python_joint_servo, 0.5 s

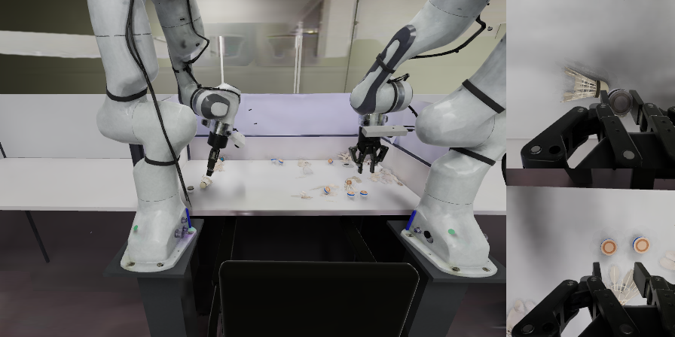R joints 4 -25 23 -171 16 141 9, 261 -285 111, -9 -5 -99, -4 100 -4, 40. L joints -13 -8 -9 -163 24 145 -136, 309 315 78, -3 29 -96, -100 -5 2, 27. Camera -612 118 483, 92 2 -39, 2 -100 0
right.servo_j([0.072, -0.430, 0.405, -2.987, 0.273, 2.469, 0.155])
right.gripper.move(0.040)
left.servo_j([-0.230, -0.135, -0.150, -2.844, 0.415, 2.526, -2.376])
left.gripper.move(0.027)

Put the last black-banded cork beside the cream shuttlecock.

right.servo_j([0.057, -0.440, 0.423, -2.990, 0.283, 2.466, 0.151])
left.servo_j([-0.153, -0.147, -0.137, -2.983, 0.449, 2.657, -2.503])
left.gripper.move(0.000)
